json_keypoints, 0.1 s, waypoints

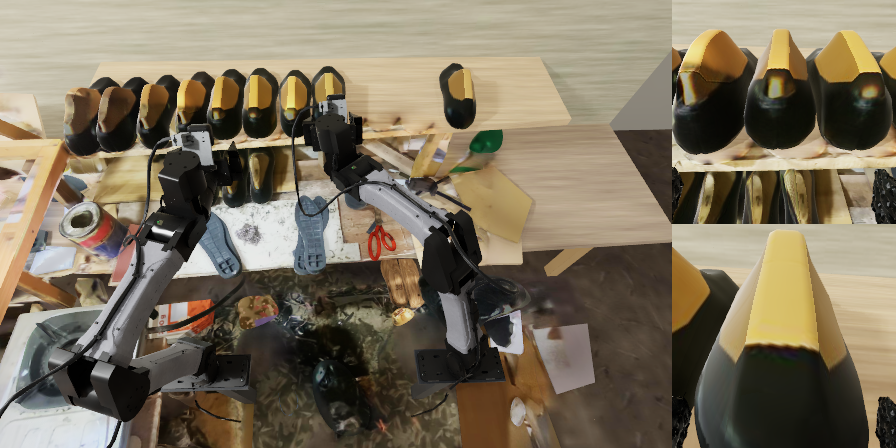R 533 -10 311, 98 5 -20, 5 -100 2, 93. L 391 250 366, 98 3 -19, 3 -100 -1, 94. Camera -162 -3 952, 52 -1 -85, -3 -100 0
{"right": {"points": [415.8, -15.7, 334.7, 530.2, 46.4, 309.5, 536.2, -66.2, 311.7]}, "left": {"points": [273.5, 245.7, 389.2, 393.0, 192.9, 365.3, 389.5, 306.5, 366.9]}}

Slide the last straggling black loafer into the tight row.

{"right": {"points": [343.5, -100.3, 371.6, 459.7, -40.0, 348.7, 462.9, -154.0, 349.3]}, "left": {"points": [273.5, 245.5, 389.0, 392.8, 192.2, 364.7, 389.5, 306.2, 366.7]}}
